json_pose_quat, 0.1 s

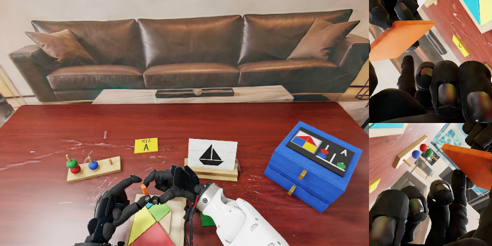R 429 92 111, -51 86 -6, -86 -51 5, 32, tips -56 -134 167, -28 -171 163, -30 -151 102, -14 -149 95, -3 -130 70. L 427 102 127, 51 -86 5, 86 51 -11, 49, tips -38 126 204, -19 177 195, -1 133 118, 2 131 100, 14 126 83. Camera 165 -9 616, 73 1 -68, 1 -100 0
{"right": {"position": [0.429, 0.092, 0.111], "rotation": [0.323, -0.623, 0.374, 0.607], "gripper": 0.032, "thumb": [-0.056, -0.134, 0.167], "index": [-0.028, -0.171, 0.163], "middle": [-0.030, -0.151, 0.102], "ring": [-0.014, -0.149, 0.095], "little": [-0.003, -0.130, 0.070]}, "left": {"position": [0.427, 0.102, 0.127], "rotation": [0.610, 0.307, 0.617, -0.391], "gripper": 0.049, "thumb": [-0.038, 0.126, 0.204], "index": [-0.019, 0.177, 0.195], "middle": [-0.001, 0.133, 0.118], "ring": [0.002, 0.131, 0.100], "little": [0.014, 0.126, 0.083]}}

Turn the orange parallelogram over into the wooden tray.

{"right": {"position": [0.435, 0.082, 0.111], "rotation": [0.324, -0.625, 0.373, 0.605], "gripper": 0.011}, "left": {"position": [0.427, 0.104, 0.127], "rotation": [0.610, 0.307, 0.618, -0.390], "gripper": 0.051, "little": [0.014, 0.126, 0.084]}}
